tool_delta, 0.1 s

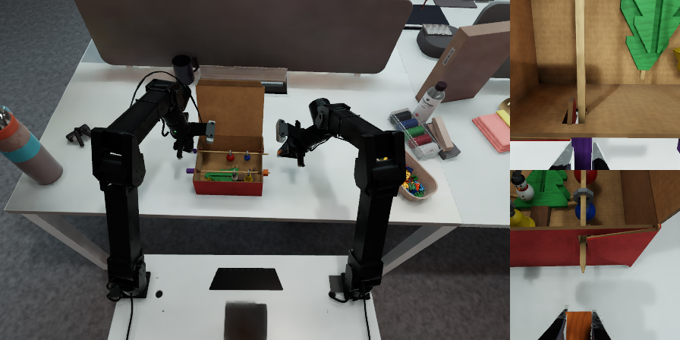R 104 798 580, -70 71 1, 2 1 100, 15. L -187 793 586, 17 99 0, -2 1 -100, 11. Camera 871, 2 84 54, 100 -3 0

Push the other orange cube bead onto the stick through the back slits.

R501503500499501499485 L500500500500500500489
